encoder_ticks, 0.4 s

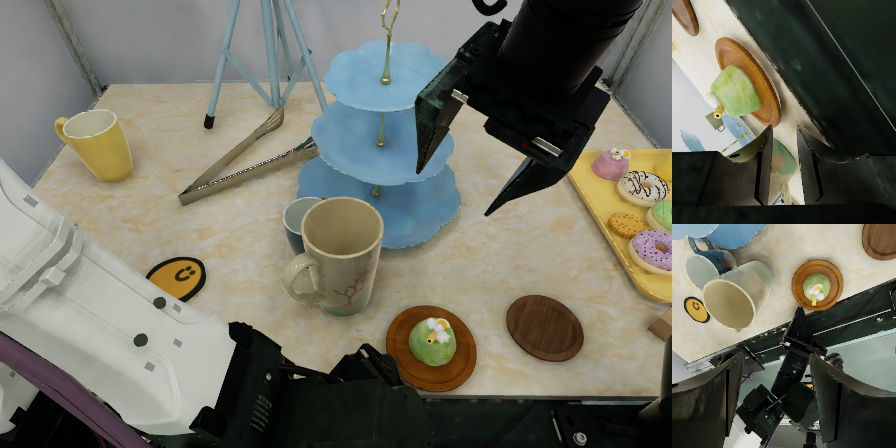R joints 59 78 91 -90 11 94, 140 -84 247, 25 10 -96, -57 -79 -23, 62. L joints -98 95 35 5 -31 58, 68 -27 20, 43 -57 -70, -38 59 -71, 23. Camera -126 15 477, 68 2 -74, 1 -100 -2
2715,2941,3081,1028,2172,3115,62,932,3134,2447,2106,1694,2707,23

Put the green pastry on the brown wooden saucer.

2715,2941,3081,1028,2172,3115,62,904,2982,2557,1817,1701,2669,23
